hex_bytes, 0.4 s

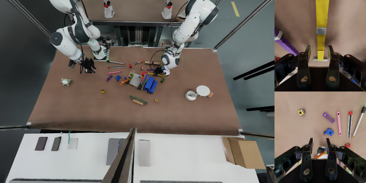R -389 690 435, 9 99 8, 7 -9 99, 33. L 228 1025 591, -47 87 11, -21 1 -98, 38. Camera 1053, 0 95 31, 100 0 0

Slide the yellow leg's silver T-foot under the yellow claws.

8008008008008008009CC80380581C8008008008EA
